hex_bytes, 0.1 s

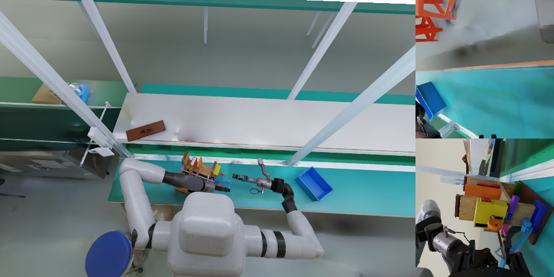R 184 1033 315, -97 8 25, 11 98 13, 43. L 136 1067 239, 73 68 3, -66 70 27, 12. Camera 1196, 1 87 49, 100 -2 0

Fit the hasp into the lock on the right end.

7F581581D81B81783C626800800800800800800FFF
